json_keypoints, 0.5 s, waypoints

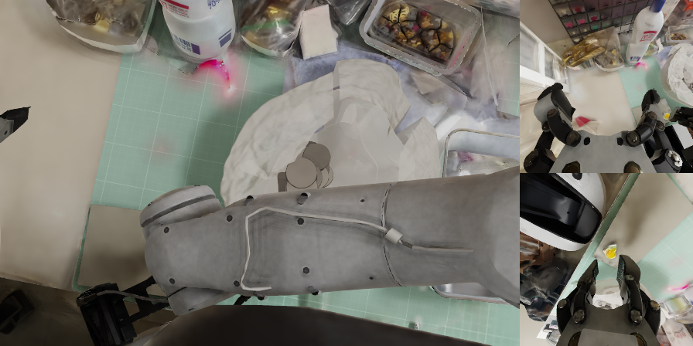R 217 116 47, -8 11 -99, 82 57 -1, 34. L 360 351 233, 80 -20 -56, -25 -97 0, 120. Camera 184 22 1030, 17 3 -98, 19 -98 0
{"right": {"points": [227.1, 102.6, 165.7, 194.9, 100.4, 47.0, 239.1, 131.4, 46.7]}, "left": {"points": [263.3, 375.9, 300.1, 342.0, 283.5, 232.5, 377.1, 419.2, 233.2]}}

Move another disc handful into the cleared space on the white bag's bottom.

{"right": {"points": [276.0, 46.6, 219.7, 242.4, 59.0, 102.0, 291.7, 80.4, 102.5]}}
